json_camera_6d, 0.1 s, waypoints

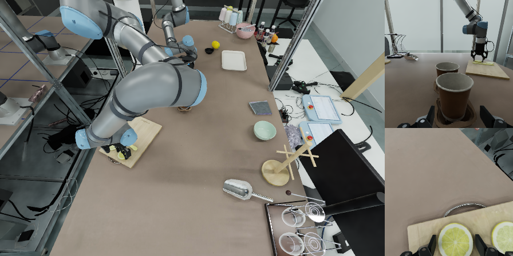R -410 157 972, -15 71 69, -77 -52 36, 74. L -50 -329 1229, -16 94 -29, -99 -14 8, 83. Camera 914, 1 -57 -82
{"right": {"position": [-0.410, 0.157, 0.972], "rotation": [-0.614, 0.477, -0.629, -0.774, -0.519, 0.361], "gripper": 0.074}, "left": {"position": [-0.050, -0.329, 1.229], "rotation": [-0.039, -0.299, -0.954, -0.986, -0.142, 0.084], "gripper": 0.083}}

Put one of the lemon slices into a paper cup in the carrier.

{"right": {"position": [-0.410, 0.158, 0.972], "rotation": [-0.611, 0.477, -0.631, -0.776, -0.519, 0.359], "gripper": 0.074}, "left": {"position": [-0.050, -0.329, 1.229], "rotation": [-0.039, -0.299, -0.953, -0.986, -0.141, 0.085], "gripper": 0.084}}
